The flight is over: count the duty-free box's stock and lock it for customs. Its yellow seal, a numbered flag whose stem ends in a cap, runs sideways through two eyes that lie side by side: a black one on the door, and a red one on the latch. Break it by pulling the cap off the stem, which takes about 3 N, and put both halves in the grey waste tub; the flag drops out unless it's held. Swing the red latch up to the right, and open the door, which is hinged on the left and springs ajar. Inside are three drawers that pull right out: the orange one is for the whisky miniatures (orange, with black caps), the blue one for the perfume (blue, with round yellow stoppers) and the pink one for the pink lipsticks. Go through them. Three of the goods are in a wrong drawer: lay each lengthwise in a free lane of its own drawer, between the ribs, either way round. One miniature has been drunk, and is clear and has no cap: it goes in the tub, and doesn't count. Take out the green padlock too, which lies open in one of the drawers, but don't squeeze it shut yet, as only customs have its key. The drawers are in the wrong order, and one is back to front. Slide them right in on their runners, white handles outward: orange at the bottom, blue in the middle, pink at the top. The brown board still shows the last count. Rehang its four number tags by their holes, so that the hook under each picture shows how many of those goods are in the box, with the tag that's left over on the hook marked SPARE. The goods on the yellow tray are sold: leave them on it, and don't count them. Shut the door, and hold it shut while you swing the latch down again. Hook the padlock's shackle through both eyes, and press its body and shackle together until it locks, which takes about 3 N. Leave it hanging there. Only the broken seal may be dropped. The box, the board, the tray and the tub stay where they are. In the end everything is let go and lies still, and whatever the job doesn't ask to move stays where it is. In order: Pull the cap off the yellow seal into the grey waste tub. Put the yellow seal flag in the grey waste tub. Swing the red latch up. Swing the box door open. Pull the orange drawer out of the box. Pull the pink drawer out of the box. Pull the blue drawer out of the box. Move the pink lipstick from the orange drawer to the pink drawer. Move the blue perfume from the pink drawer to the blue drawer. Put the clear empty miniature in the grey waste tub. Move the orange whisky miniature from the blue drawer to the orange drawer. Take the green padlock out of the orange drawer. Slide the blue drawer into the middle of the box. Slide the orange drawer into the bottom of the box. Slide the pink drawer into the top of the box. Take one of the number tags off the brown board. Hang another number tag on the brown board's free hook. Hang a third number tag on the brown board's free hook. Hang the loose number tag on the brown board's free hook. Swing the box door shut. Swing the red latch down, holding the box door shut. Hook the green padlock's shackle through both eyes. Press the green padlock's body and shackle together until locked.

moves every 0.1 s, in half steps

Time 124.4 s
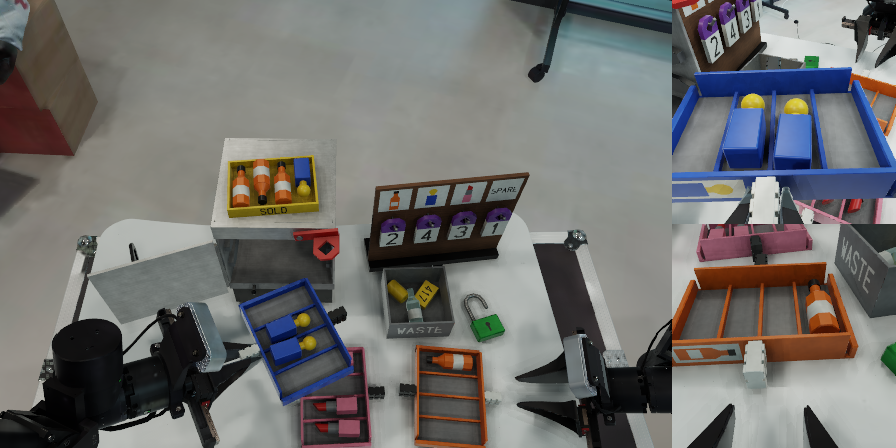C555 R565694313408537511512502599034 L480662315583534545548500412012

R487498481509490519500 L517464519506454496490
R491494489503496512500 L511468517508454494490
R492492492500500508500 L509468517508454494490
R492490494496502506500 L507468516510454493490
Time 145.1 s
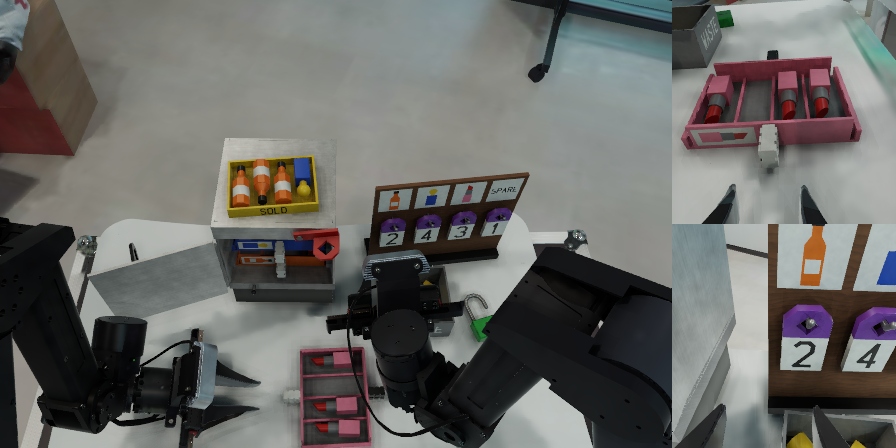C555 R523669349491528596599497510043 L478691311595530504504502400030

R597480521505486512500 L531516514496498502500
R599482513506488508500 L515508511
R602480508506490504500 L506504508
R594484501506492502500 L500502508
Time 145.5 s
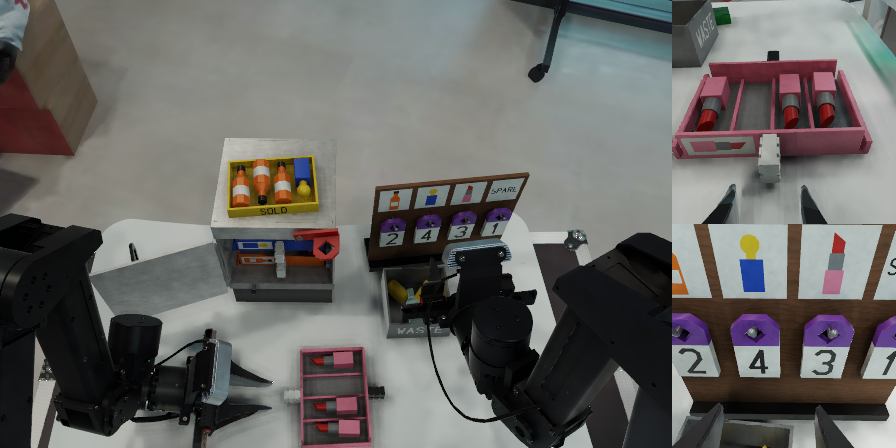C555 R545668351488527595599500512045 L481692312595530503503499400030

R584488499506494500500 L500502508
R562492497504498500500 L500500508
R546492498502500498500 L500502508
R522494497 L500500506
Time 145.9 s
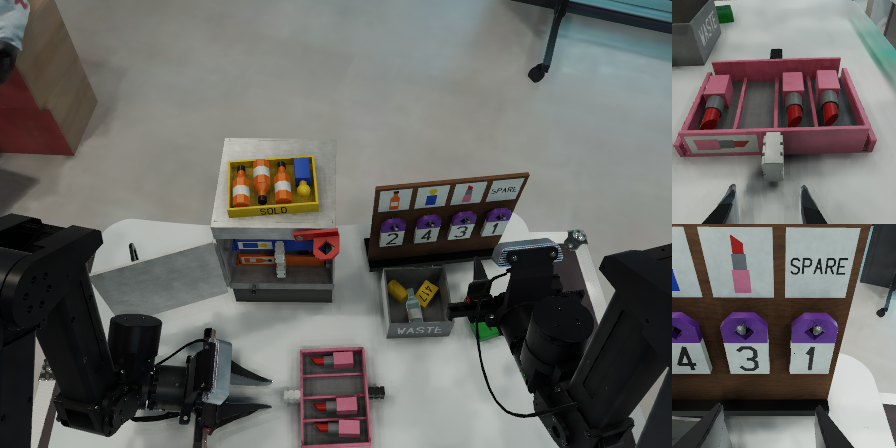C555 R558667351490526596599500510045 L481692312595530504504500400030

R504496498
R494498498
R494498498
R496498498
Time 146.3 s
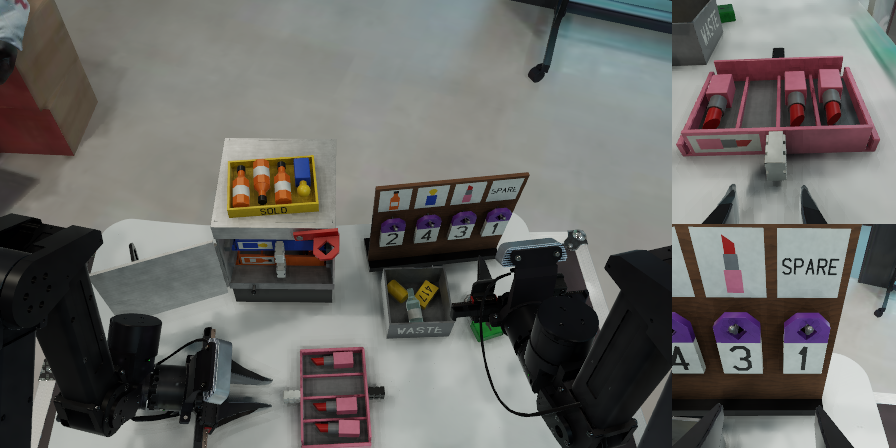C555 R558667351490527596599499510045 L481693312595531505505501400030

R496498498
R496496500
R498496500
hold
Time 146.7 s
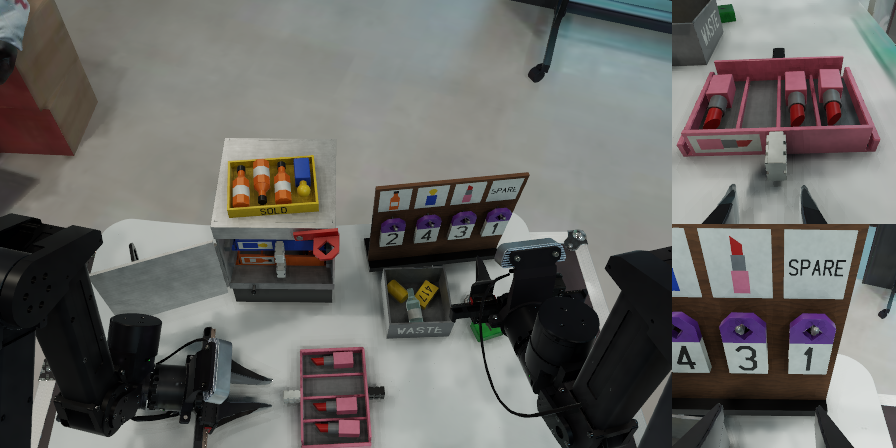C555 R558667351489526596599500512045 L481692312595531505505501400030

hold
hold
L510502503502498500500
L518504507504496500500
L532508506
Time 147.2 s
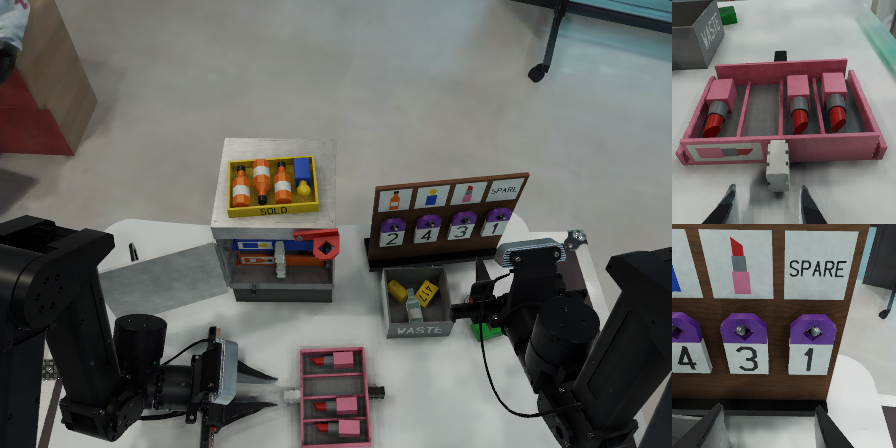C555 R558667351488526596599500512045 L483693313595531506505503400030

L540512504
L538514498496500500500
L532514496494502500500
L516510495
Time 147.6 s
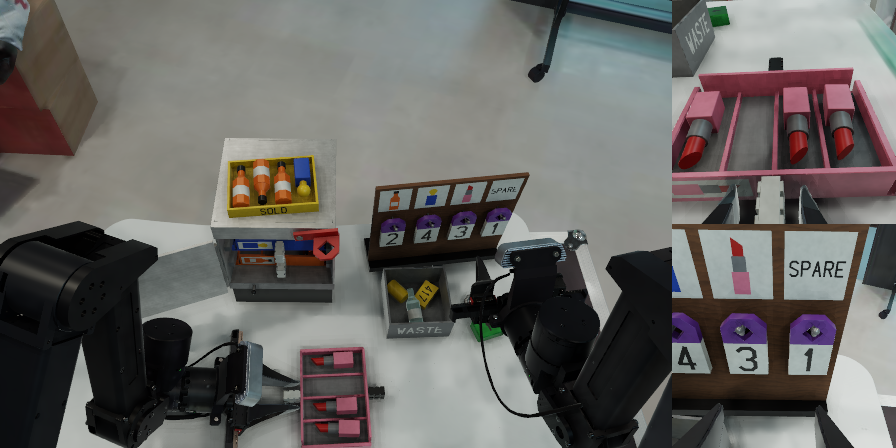C555 R558667351488526596599500512045 L490695312595531504504501400030

L504504498
hold
hold
L500502500500498500470
